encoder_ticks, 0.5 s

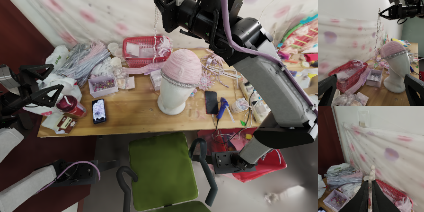R joints 39 113 131 -25 0 0, 448 -30 491, 77 63 -13, 64 -77 1, 4. L joints 15 70 34 60 73 -25, 308 318 352, 51 -85 12, -86 -51 2, 90. Camera 51 0 714, 35 -5 -93, -6 -100 3
2495,3338,3536,1767,2047,2043,4,2221,2843,2435,2736,2878,1766,90

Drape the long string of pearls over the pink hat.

2498,3334,3532,1771,2054,2045,0,2221,2843,2435,2736,2878,1766,90
